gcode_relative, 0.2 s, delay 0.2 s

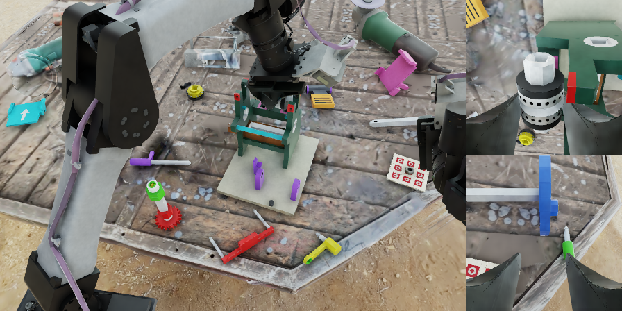R 365 -302 59, 88 -29 -36, -16 -92 35, 48. L 411 26 124, 9 -33 -94, -95 25 -17, 43. Camera -82 1 558, 61 15 -78, 15 -99 -8

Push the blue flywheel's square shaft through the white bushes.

T1 G91 G1 X0.0 Y0.0 Z0.0 A0.0 B0.0 C0.0 S47.1
T2 G91 G1 X0.8 Y-0.4 Z1.0 A0.0 B0.0 C0.0 S0.0
